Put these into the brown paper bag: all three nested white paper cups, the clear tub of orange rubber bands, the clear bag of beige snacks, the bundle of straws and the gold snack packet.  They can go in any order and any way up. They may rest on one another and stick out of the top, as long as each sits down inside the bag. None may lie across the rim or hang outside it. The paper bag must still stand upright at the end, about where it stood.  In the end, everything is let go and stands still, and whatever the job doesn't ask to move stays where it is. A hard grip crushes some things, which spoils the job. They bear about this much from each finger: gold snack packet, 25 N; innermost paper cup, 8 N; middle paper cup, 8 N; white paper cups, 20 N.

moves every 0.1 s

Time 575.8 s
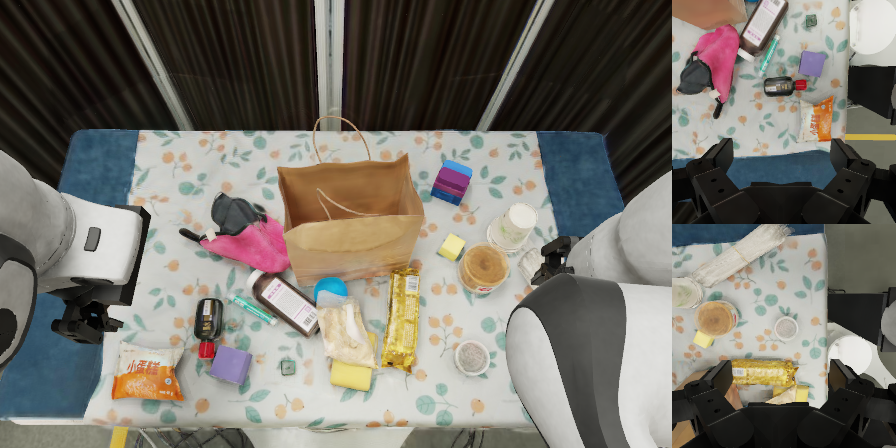C567 R560643278499600499493499400085e550558162 L433640289499600505492505400085e425559167

R501502512499494500500
R503504525498488499500
R504513533497485499500
R504520531497483499500
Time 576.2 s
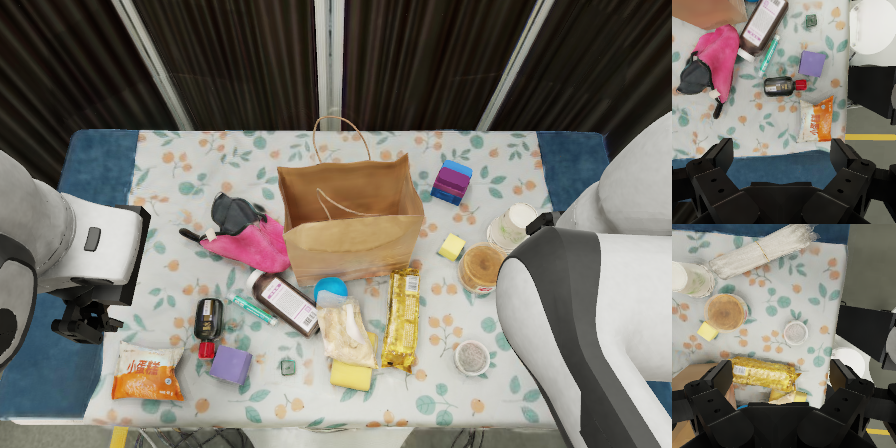C567 R561647288501600496512496401085e552554173 L433640289499600505492505400085e425559167

R502515517499489499500
R502516515499490499500
R502520517499486499500
R503522518499489499500
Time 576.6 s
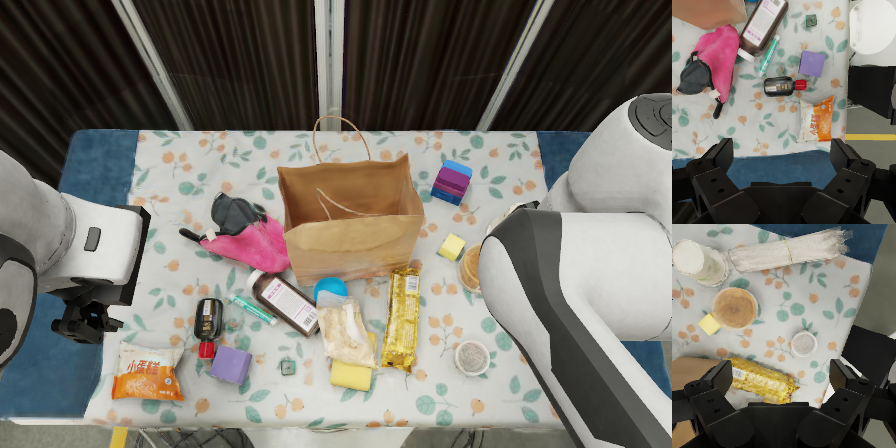C567 R562655295503600495529494405085e553551185 L433640289499600505492505400085e425559167

R503523519498489499500
R503521518498486499500
R502519517498490500500
R503522518499489499500
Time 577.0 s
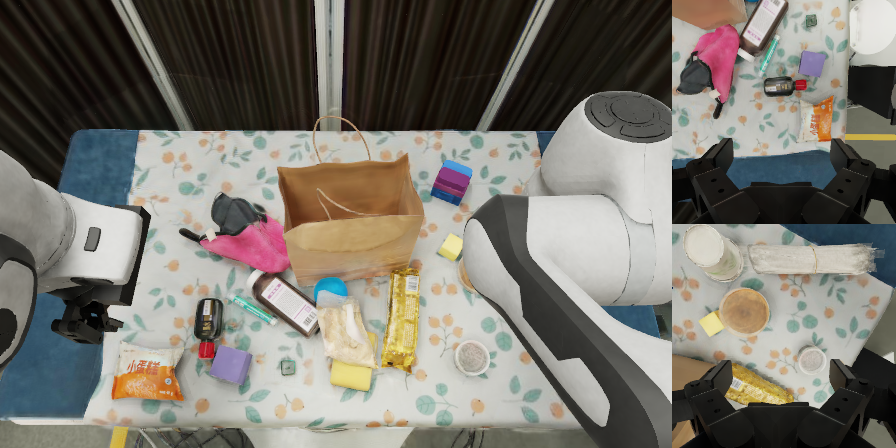C567 R563664301505600493546491411085e554551198 L433640289499600505492505400085e425559167

R502521519499485499500
R501520516499489499500
R503523518498490499500
R504522520498486499500
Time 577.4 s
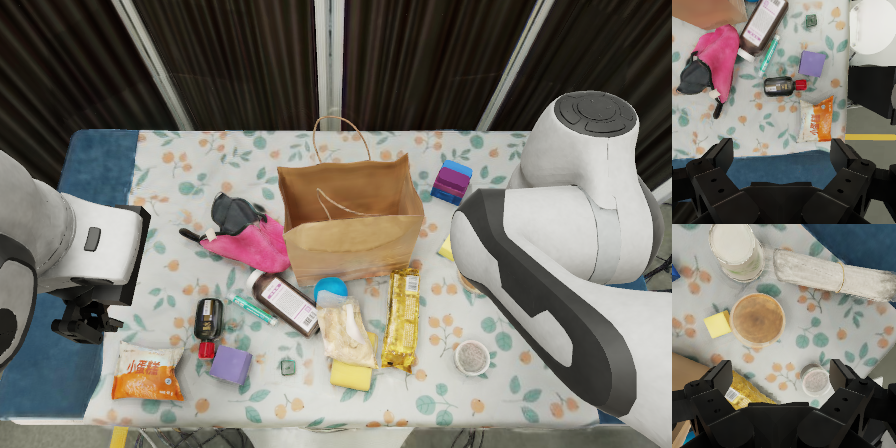C567 R564673308508599492562489422085e554552209 L433640289499600505492505400085e425559167

R502520517498489499500
R502523515499492499500
R502520511499492499500
R502523510499493500500
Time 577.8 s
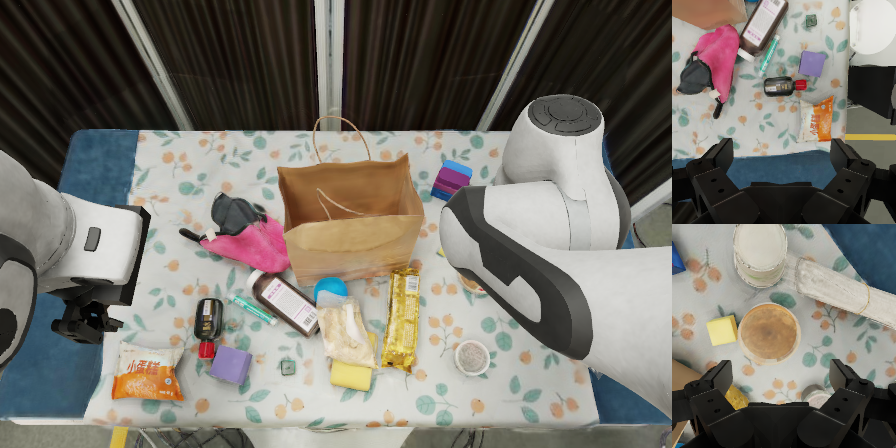C567 R564682314510599491571487431085e554554219 L433640289499600505492505400085e425559167

R502520510499494500500
R501510507500496500500
R501507503
R501509502
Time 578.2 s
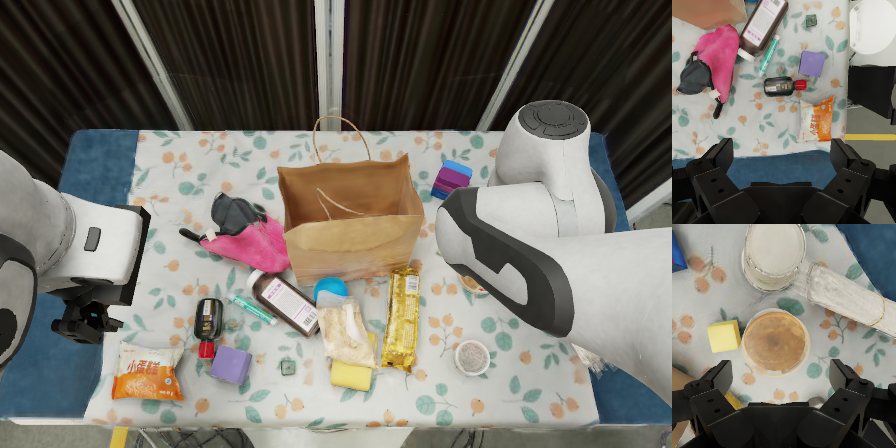C567 R564687316510599491575486435085e553556225 L433640289499600505492505400085e425559167

R501512501
R501510501
R501507501
R501507501500499499500
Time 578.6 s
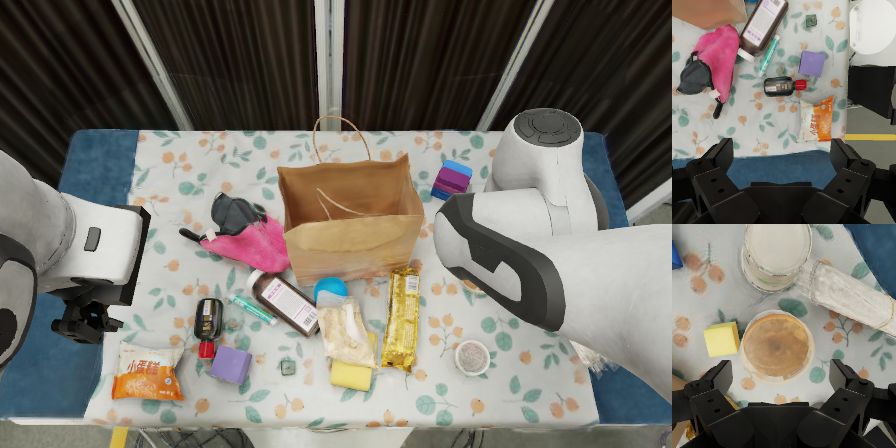C567 R564691316510599491575486435085e553557227 L433640289499600505492505400085e425559167

R501508501
R500506501
R500503501
hold
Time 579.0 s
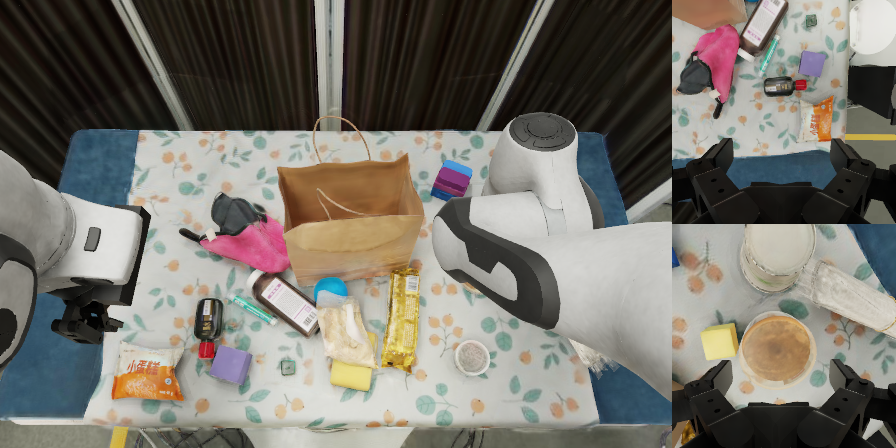C567 R565693316510599491575486436085e553558229 L433640289499600505492505400085e425559167

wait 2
R499509501
R499516502
R499518502
R500512502
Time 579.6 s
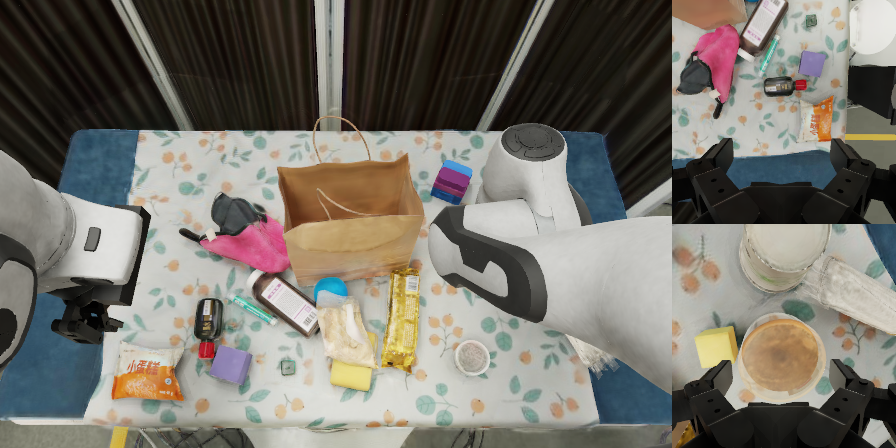C567 R564698316511599491575486436085e553559233 L433640289499600505492505400085e425559167

R501506500501500501500
R503506498
R503507497501500502500
R503506498503500504500
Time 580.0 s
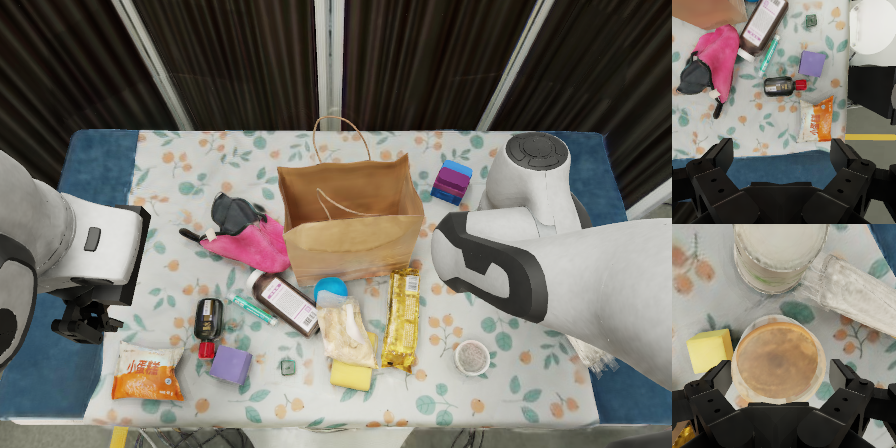C567 R565701316509599492575488435085e554560234 L433640289499600505492505400085e425559167

R502504498505500506500
R502503496506500507500
R501503497505500507500
R499501498503500504485
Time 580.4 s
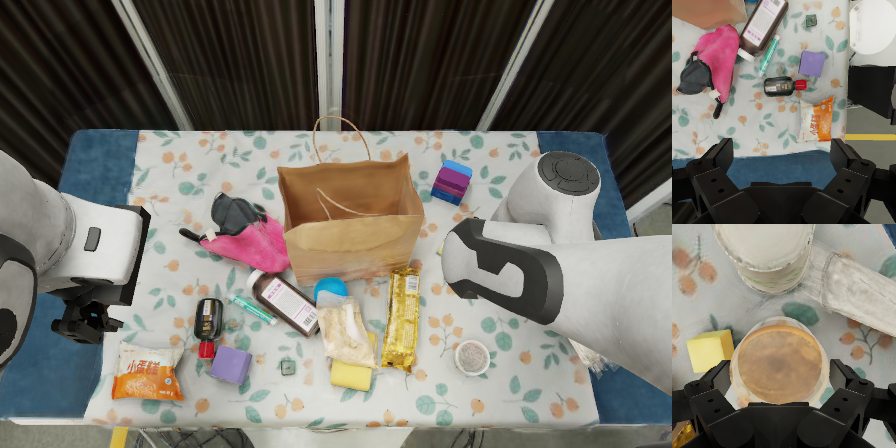C567 R566702315501600500576499435084e556559232 L433640289499600505492505400085e425559167

R499500499501499501485
R498500500500499500488
R499500500500500500488
R500500500500500500488
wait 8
R500484500
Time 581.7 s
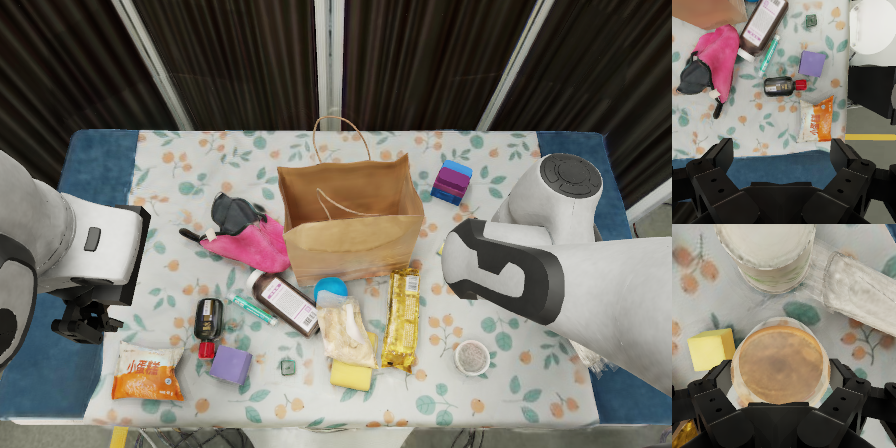C567 R566702315500600500576500435082e556559231 L433640289499600505492505400085e425559167

R499467500
R495451503500495500490
R490448506499491500490
R484454510499487500490
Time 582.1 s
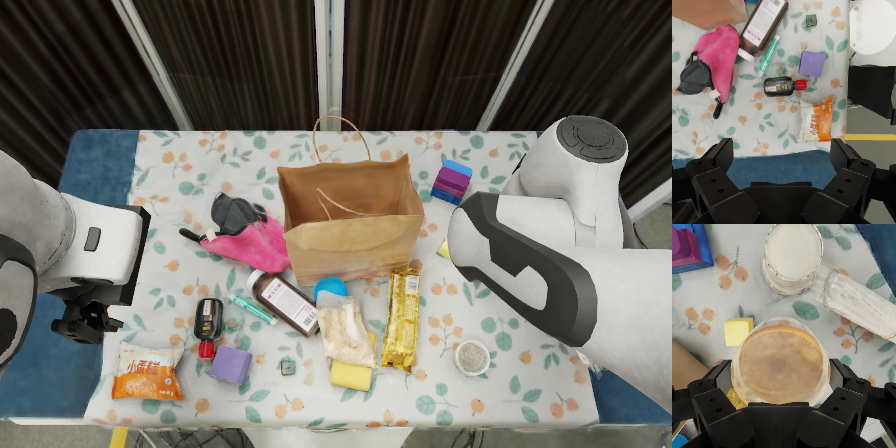C567 R563683317500600500583500444081e554554220 L433640289499600505492505400085e425559167

R482456512499484500490
R482456512499484500490
R482455512499484500490
R482455513500483501490
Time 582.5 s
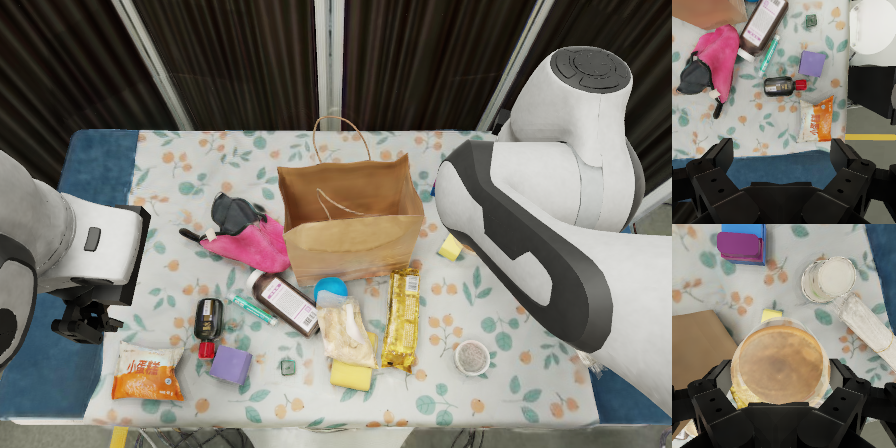C567 R555665323500600500594500466081e553553214 L433640289499600505492505400085e425559167

R482456513500483501490
R482456512499484501490
R481456513499483500490
R480456513499483500490
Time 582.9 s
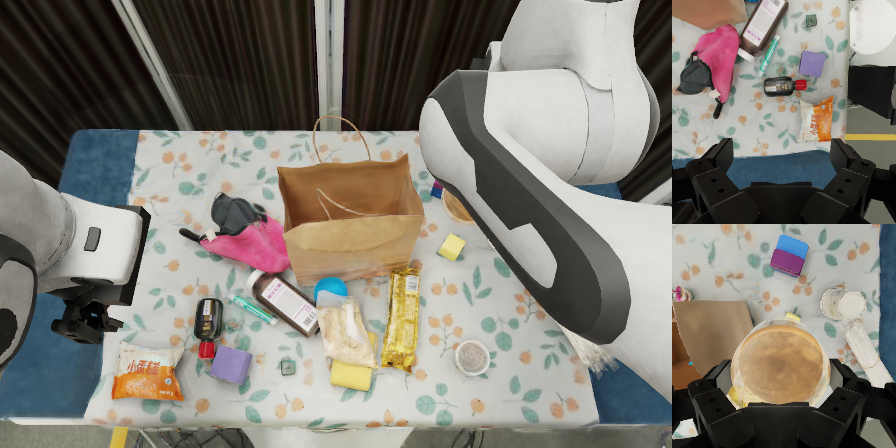C567 R547646329500600501600500492081e552552213 L433640289499600505492505400085e425559167

R482456512499484500490
R487465510499487500490
R490474509499490500490
R495490504499495500490
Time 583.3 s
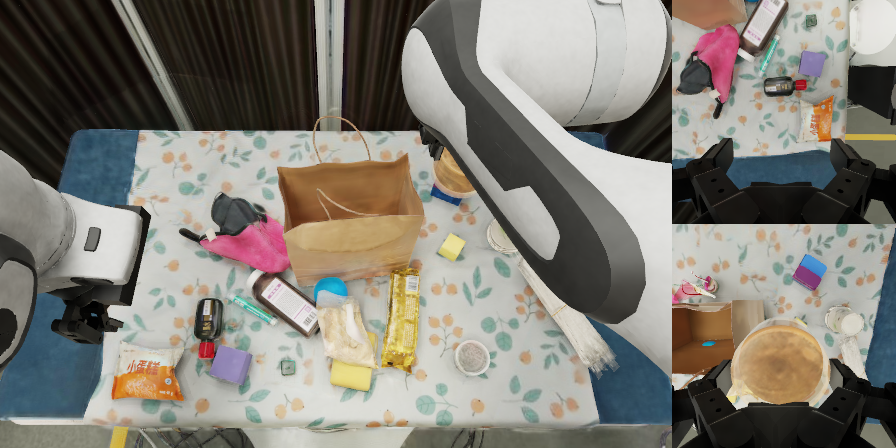C567 R542633333500600500600500510081e551553214 L433640289499600505492505400085e425559167

R498497501
hold
hold
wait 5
R485499498
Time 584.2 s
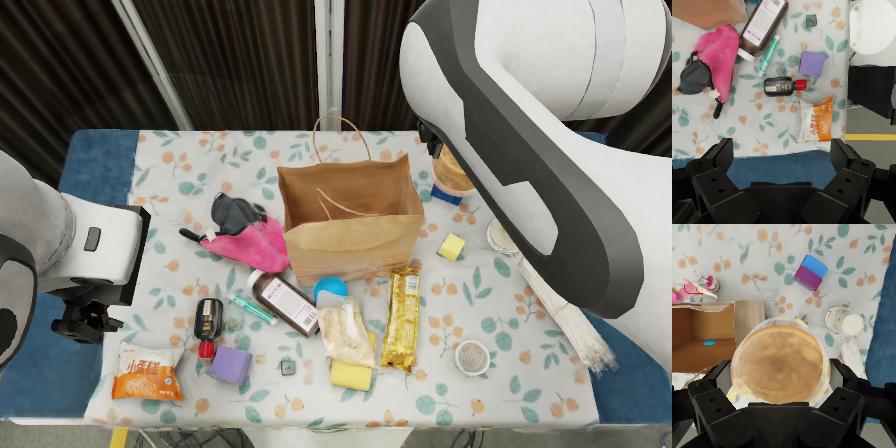C567 R541633333500600500599500510081e551553214 L433640289499600505492505400085e425559167

R470499497
R467499496
R471500497
R473500497
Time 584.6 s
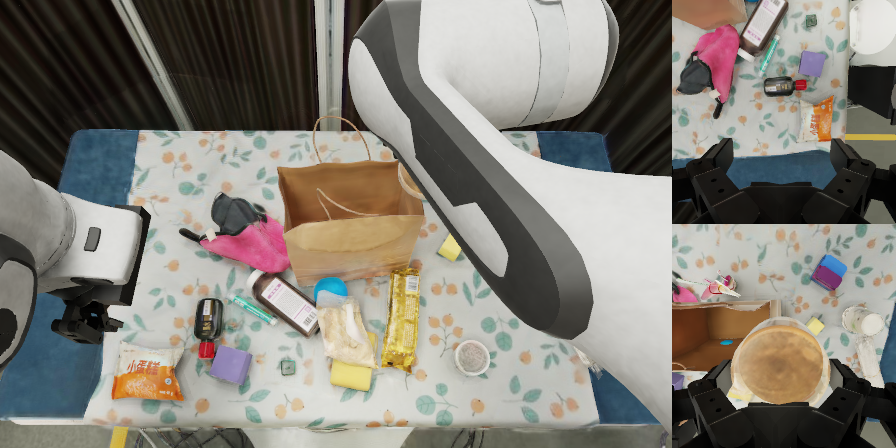C567 R529632331500600500599500510081e549553214 L433640289499600505492505400085e425559167

R464500497
R473500498
R477501499
R474502498
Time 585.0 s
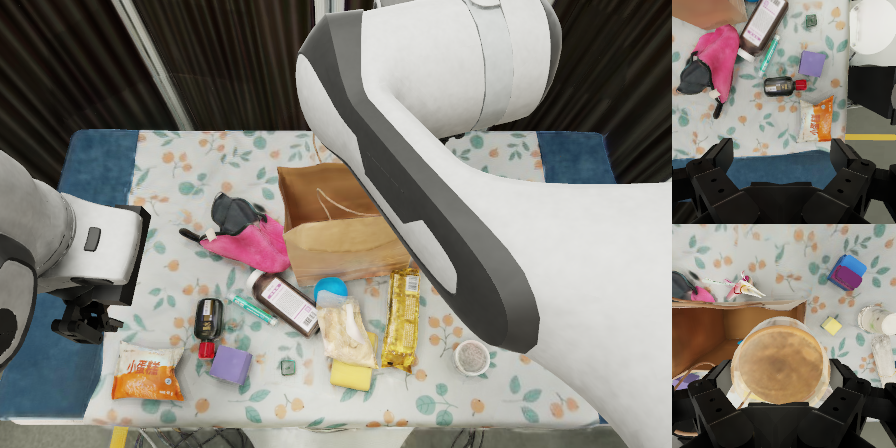C567 R517632330500600500599500510081e547553215 L433640289499600505492505400085e425559167

R462502496
R477501498
R492512501
R495525501
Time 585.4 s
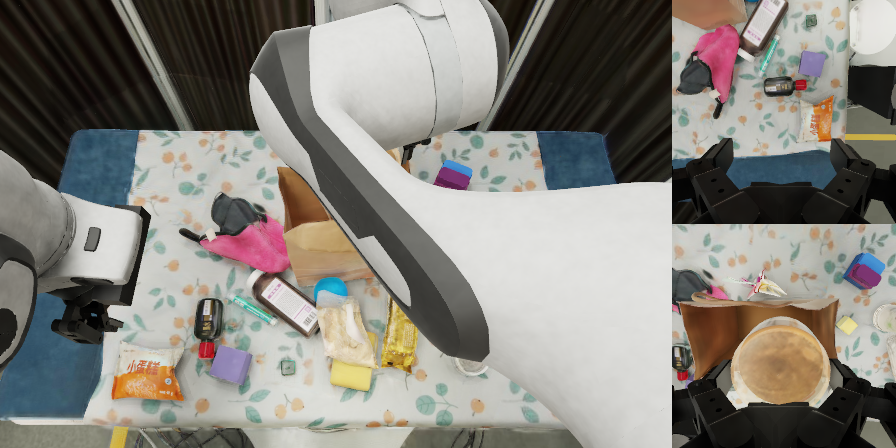C567 R508635329500600499600500510081e546554217 L433640289499600505492505400085e425559167

R491533500
R494530500
R502527501
R502531501
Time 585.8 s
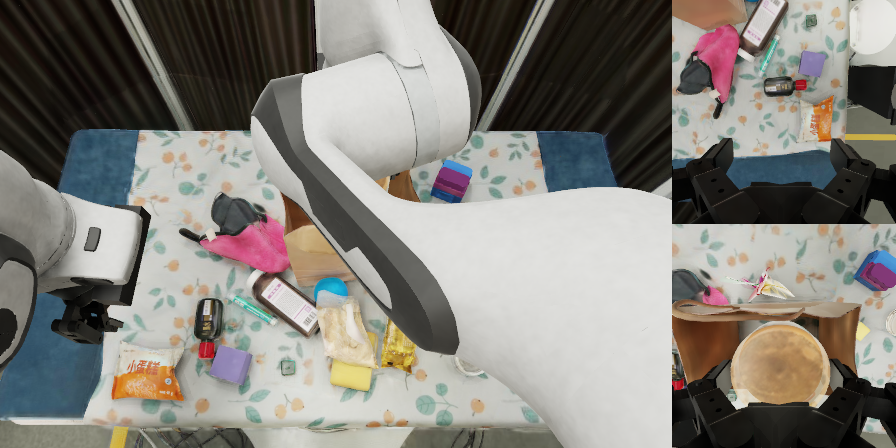C567 R506647329500600499600500510082e545554219 L433640289499600505492505400085e425559167

R502543499499500498490
R500539502
R500523501501500498490
R501524499500500497490
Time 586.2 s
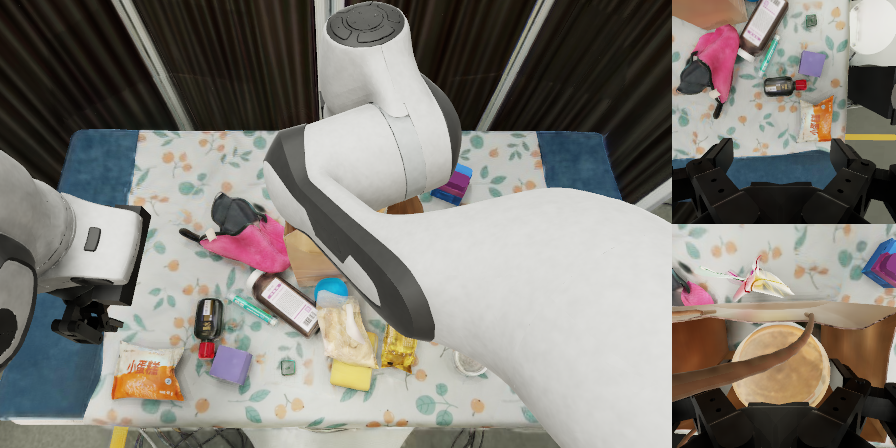C567 R507661329503600499599497510081e544556224 L433640289499600505492505400085e425559167

R502531499499500496490
R501539500499500495490
R501525501500500497490
R501521500500500497490
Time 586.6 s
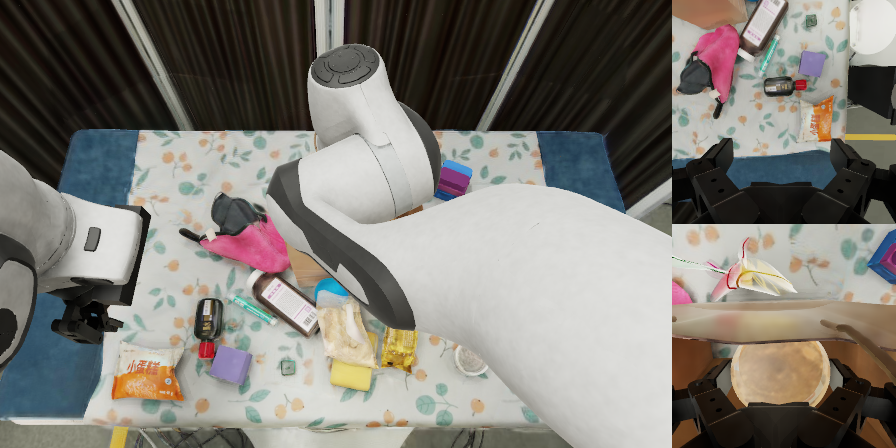C567 R508673329508600498599492510081e542559230 L433640289499600505492505400085e425559167

R502523499
R502531499500500497490
R500526501500500498490
R500512501
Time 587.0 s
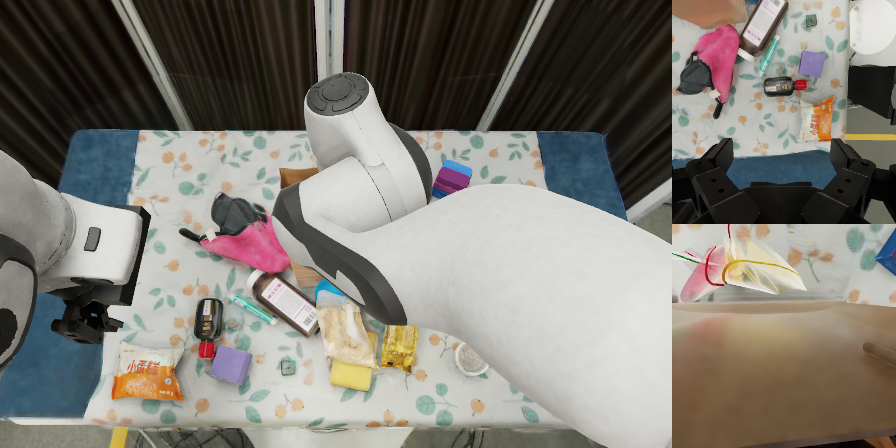C567 R508684328512599497599489510081e541561235 L433640289499600505492505400085e425559167

R500509501500500499490
R501511501
R500513500500500499490
R500509500
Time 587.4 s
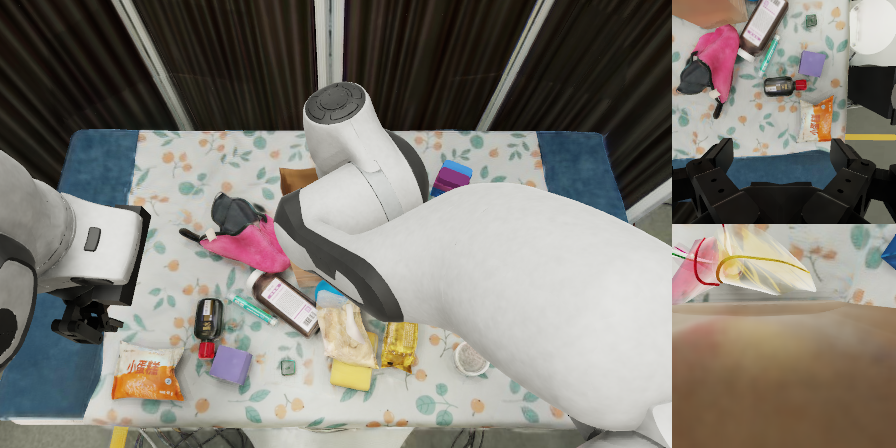C567 R509688328513599496599488510081e541563237 L433640289499600505492505400085e425559167

R500507500500500499490
R500507501
R500509501500500499490
R500507501
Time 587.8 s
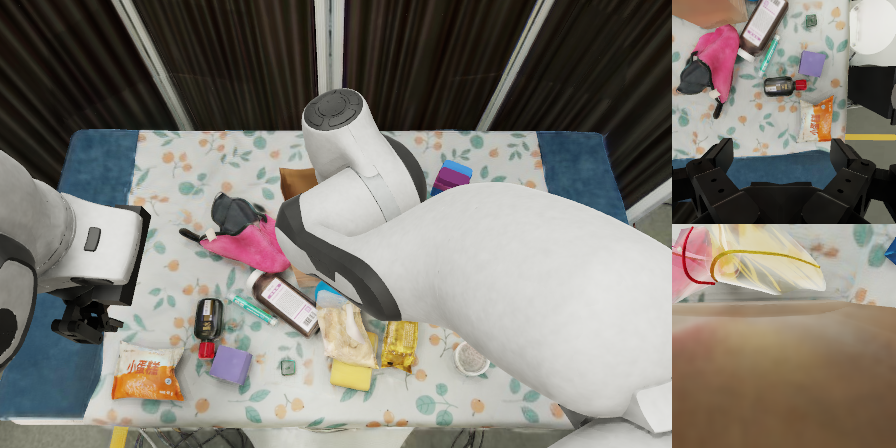C567 R509690328514599496599487510081e540564238 L433640289499600505492505400085e425559167

R500504501
hold
hold
hold
R499501500500500499514
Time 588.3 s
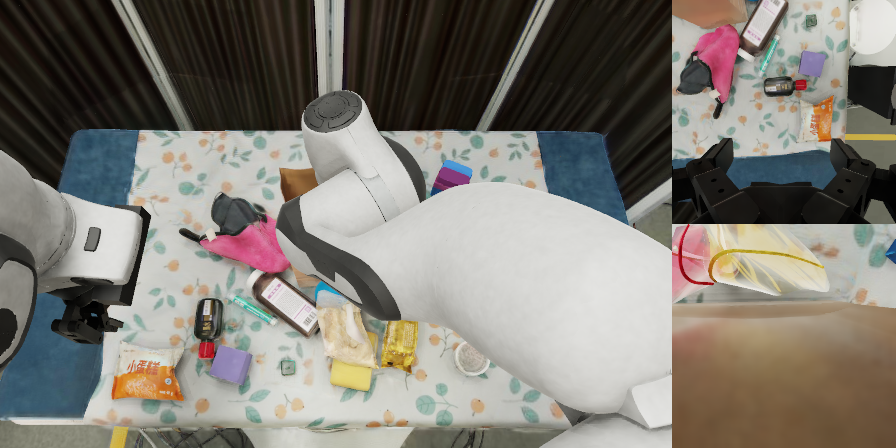C567 R509691328514599496599486510081e540564239 L433640289499600505492505400085e425559167

hold
hold
hold
hold
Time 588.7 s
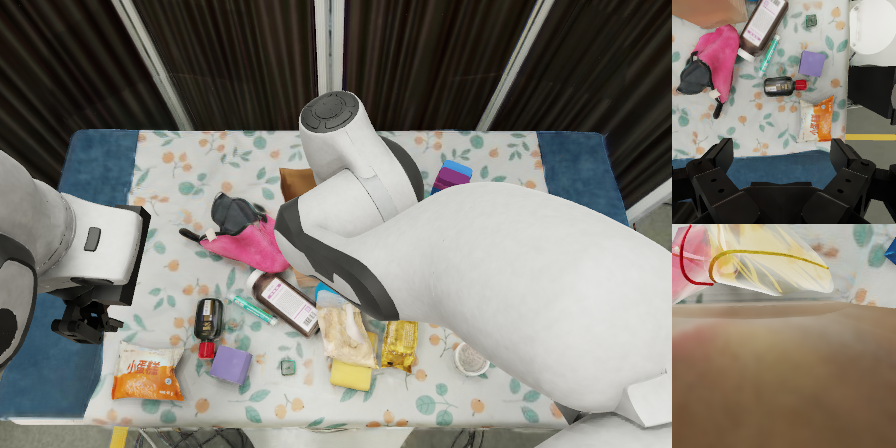C567 R509691328515599496599486510085e540564239 L433640289499600505492505400085e425559167

hold
hold
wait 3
R499481501500500502500
R498462502501500504500
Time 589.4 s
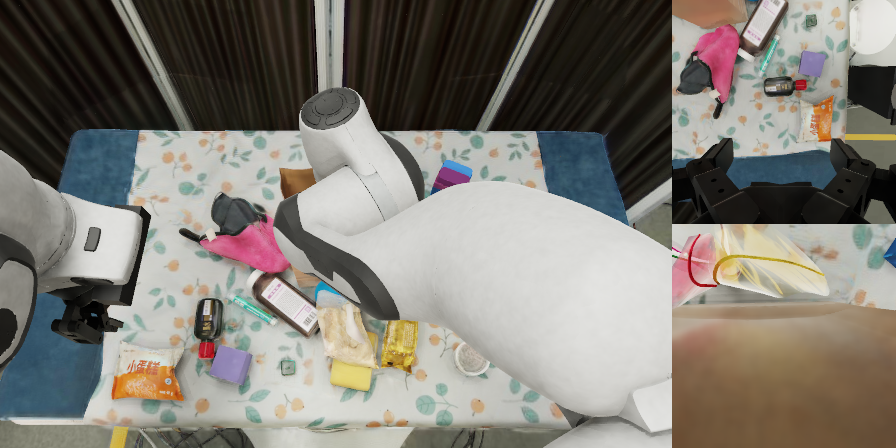C567 R508687329513599497599487510085e540563237 L433640289499600505492505400085e425559167

R498443501501500506500
R497442499501500506500
R495445500501500507500
R495445501501500508500
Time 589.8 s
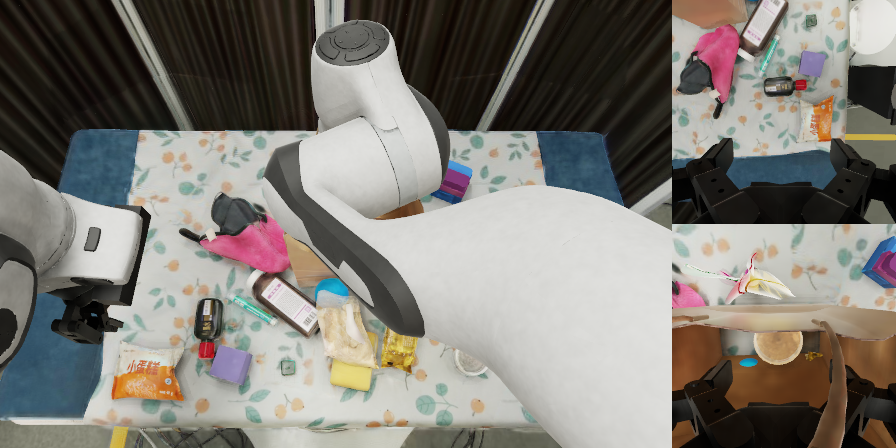C567 R507662330504600500599496510085e544557225 L433640289499600505492505400085e425559167

R502444497500500506500
R508445494
R511458493
R510468493
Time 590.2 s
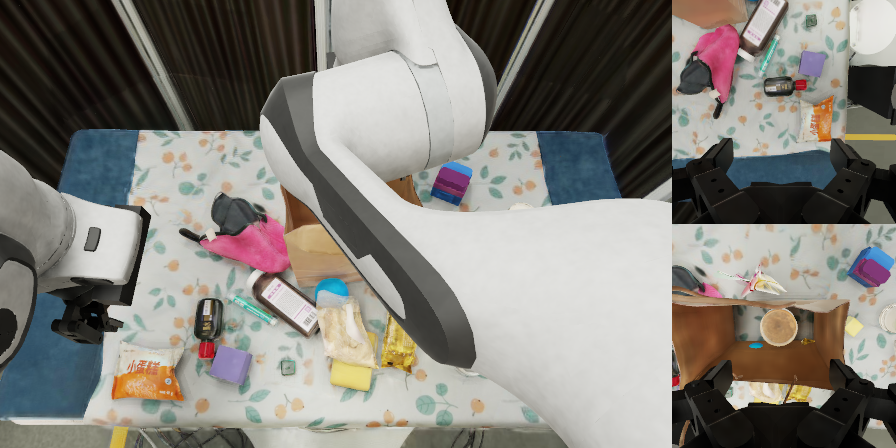C567 R510641328500600500600500510085e546553216 L433640289499600505492505400085e425559167

R507487496
R502497498
R499503499
hold
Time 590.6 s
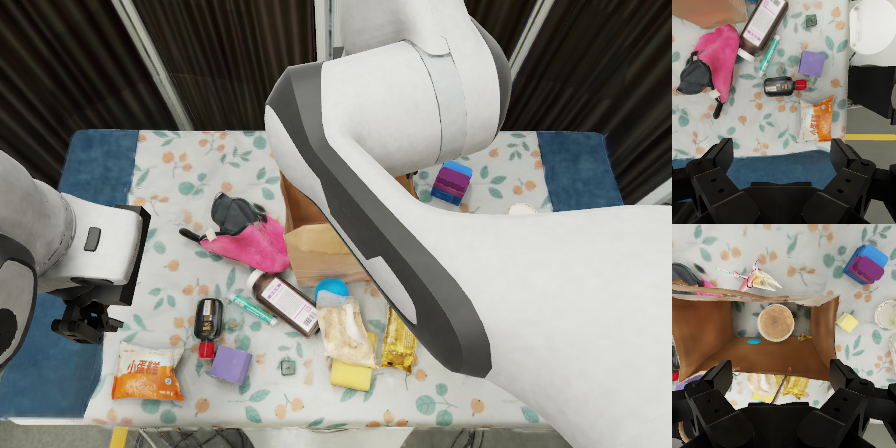C567 R511639327500600499600500510085e546553214 L433640289499600505492505400085e425559167

hold
hold
R507499487502503501487
R514499473504506500487
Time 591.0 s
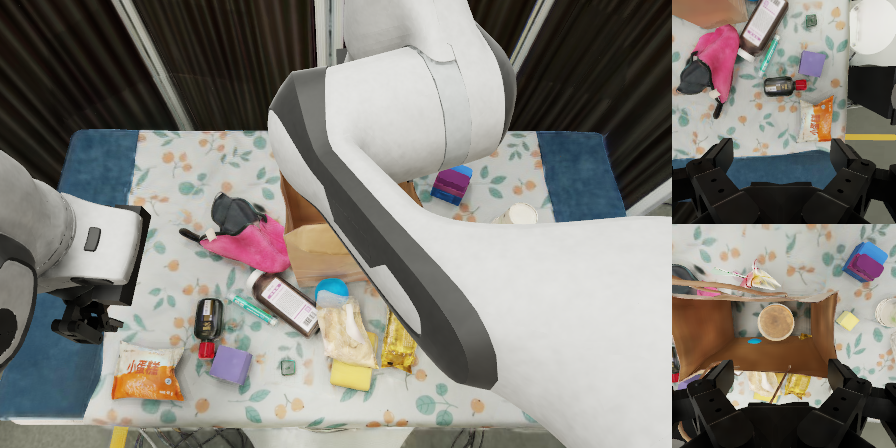C567 R512639324500600501600500506077e547552211 L433640289499600505492505400085e425559167

R514499472504505500490
R511502474504505500500
R513506475503506500500
R518507468504506500500
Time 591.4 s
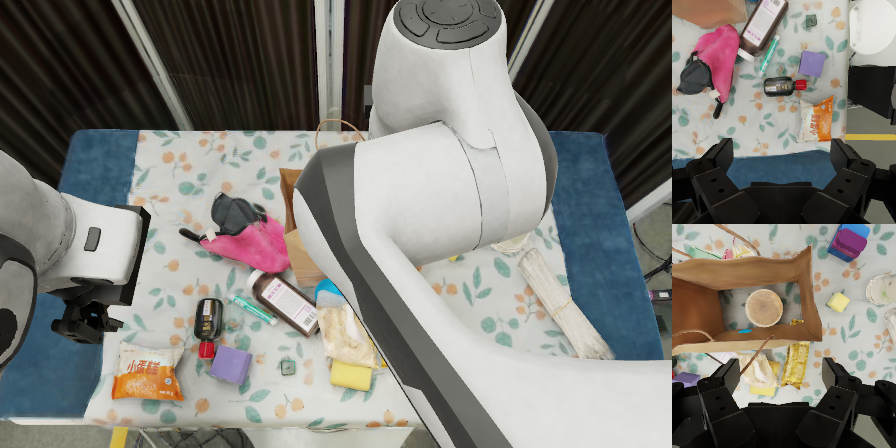C567 R518640312501600506600499498072e549551196 L433640289499600505492505400085e425559167

R511502478503504500500
R508508482503504500500
R510517481502505500500
R514522472504505500500
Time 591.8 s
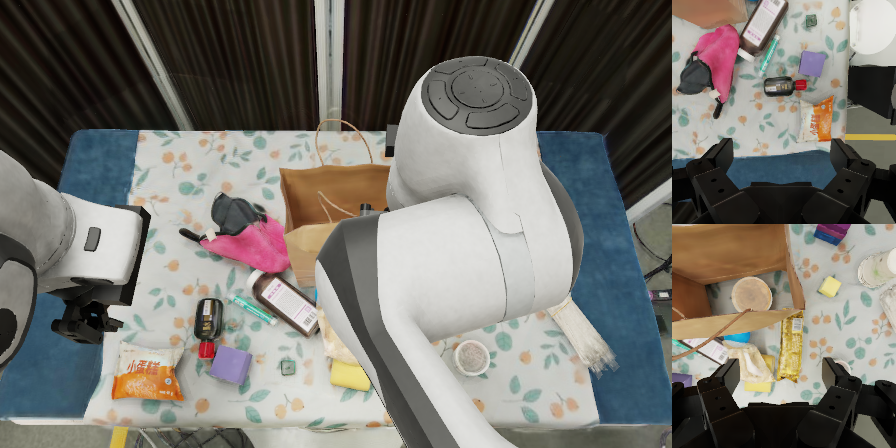C567 R523645303501600510600499491072e550551186 L433640289499600505492505400085e425559167

R509511481503503500500
R505516489502502500500
R504527492501503501500
R507537488502503500500
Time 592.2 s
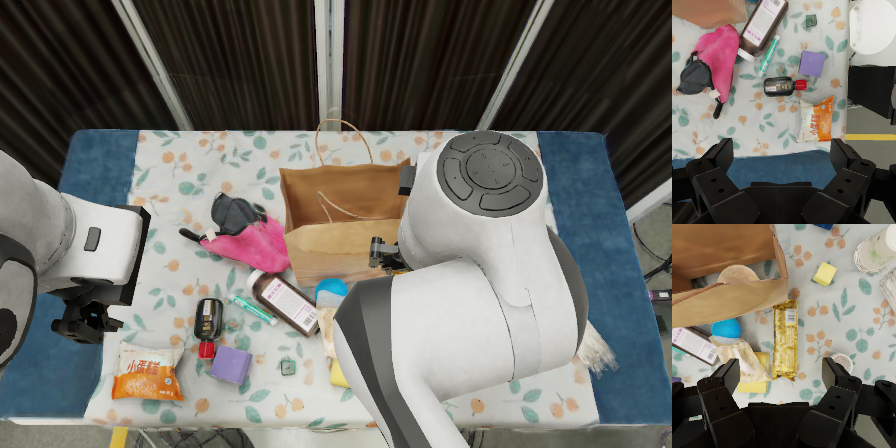C567 R526654297502599512599500487072e551552180 L433640289499600505492505400085e425559167

R505521492
R502518497
R501525499
R502539498500501500500
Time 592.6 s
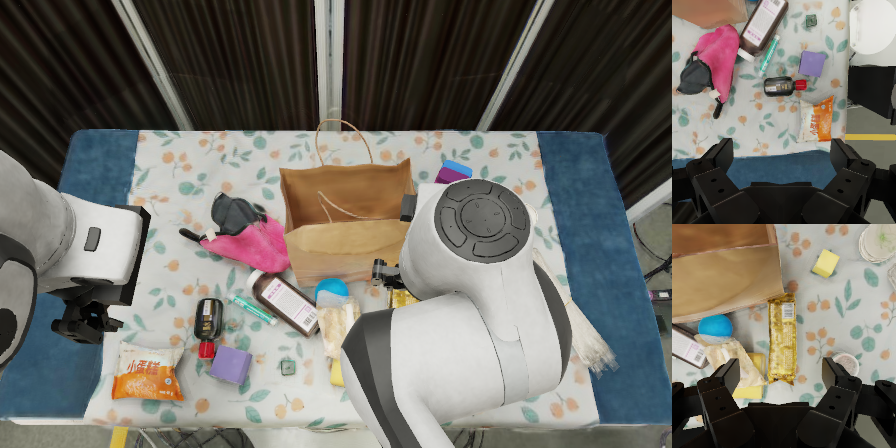C567 R527665294502599513599500486072e550552182 L433640289499600505492505400085e425559167

R501525500
R501521502
R500526501
R500539501
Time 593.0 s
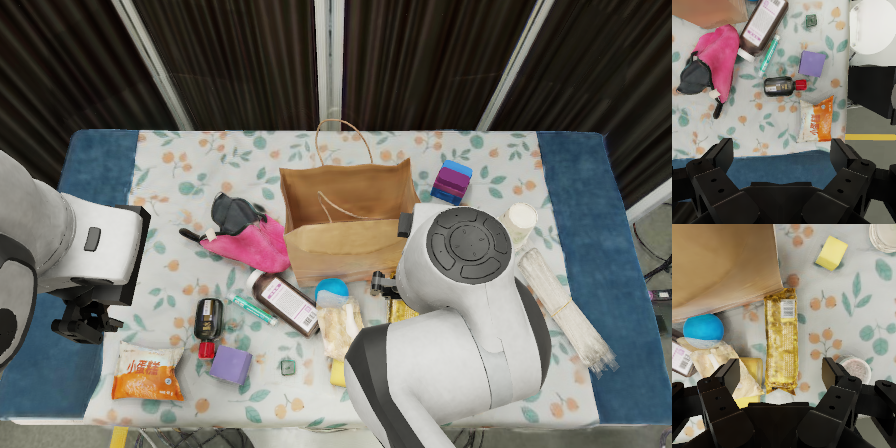C567 R527676294502599513599500485072e549551190 L433640289499600505492505400085e425559167

R500526502
R501520502
R501522501
R500530500
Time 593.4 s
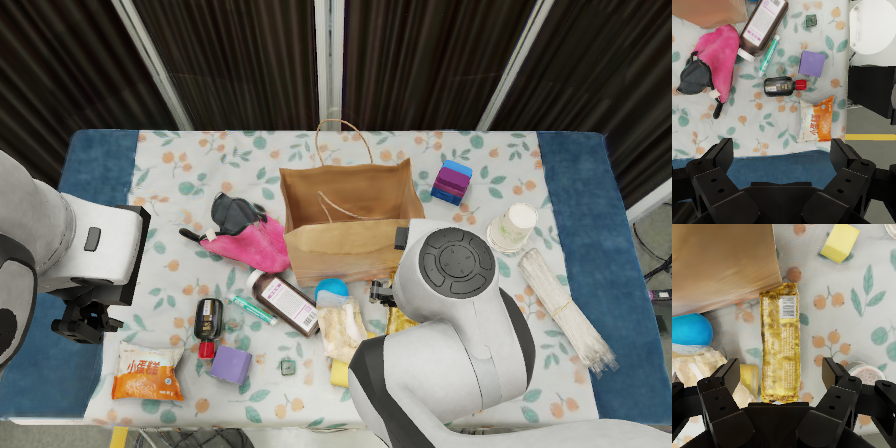C567 R527687294502599513599500485072e548551200 L433640289499600505492505400085e425559167

R500524502
R500512502
R500510501
R499511500
